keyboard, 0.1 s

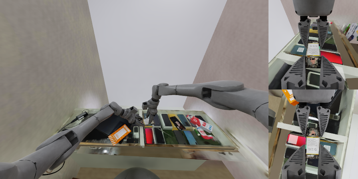R 136 627 502, -14 99 -3, -17 0 98, 62. L 76 645 493, 73 67 13, 17 0 -99, 69. Base. Camera 662, 0 50 87, 100 0 0

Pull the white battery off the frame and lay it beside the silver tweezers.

R> d2 f7 s5 k1 L> x40
